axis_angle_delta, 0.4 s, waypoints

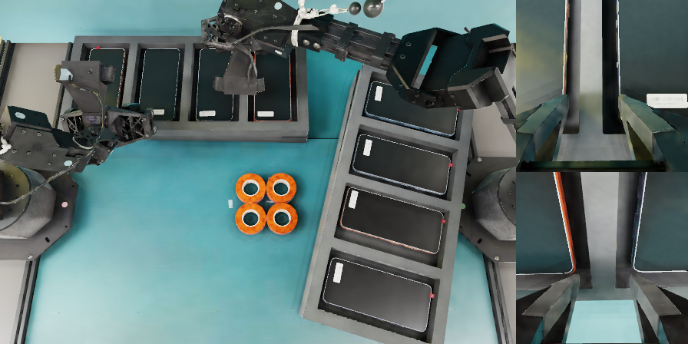R 329 40 69, 35 1 -94, 0 100 1, 36. L 183 273 70, 71 0 -71, 0 -100 0, 35. Camera -136 5 694, 29 1 -96, 0 -100 -1

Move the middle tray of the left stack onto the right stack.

right position: -0.1 -0.1 -0.4; rotation: -0.73 0.65 0.21 0.6; gripper: 3.6
left position: 0.0 0.1 0.0; rotation: 0.81 0.59 -0.03 0.2; gripper: 3.7
